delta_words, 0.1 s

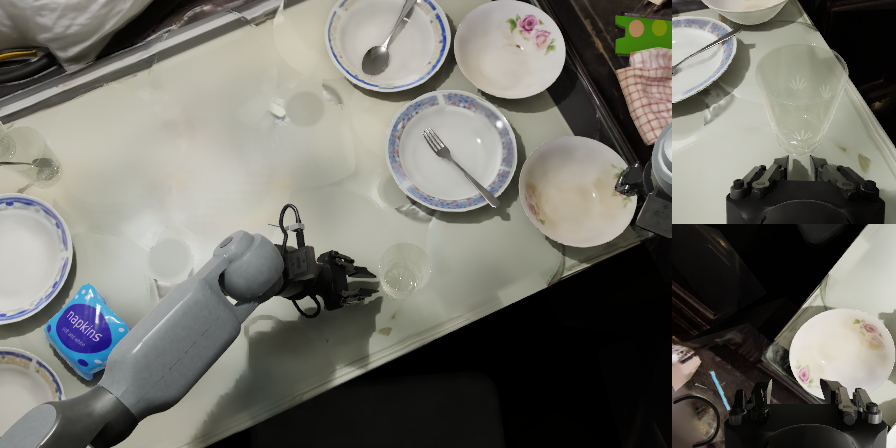R 447 1013 345, 23 96 17, -88 14 45, 57. L 61 1224 269, 67 74 10, 15 0 -99, 26. Camera 1249, 0 96 29, 100 0 0

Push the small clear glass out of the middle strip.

R right 0 close 1 L right 10 down 1 away 1 tipaway 0 close 1
